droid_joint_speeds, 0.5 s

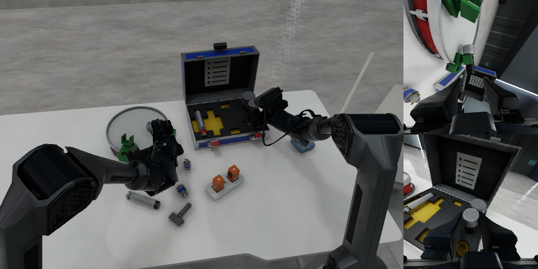R joints -3 123 -65 -44 -39 17, 538 -234 93, 85 40 -35, 47 -87 13, 32. L joints -49 116 -57 -60 -48 -76, 424 47 121, 94 -7 -35, 35 30 89, 47. Camera -107 13 723, 65 -8 -76, -10 -99 2

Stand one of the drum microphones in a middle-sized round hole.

[0.01, 0.02, 0.01, 0.14, 0.01, 0.12, 1.00, 0.00, 0.00, 0.00, 0.00, 0.00, 0.00, 0.52]
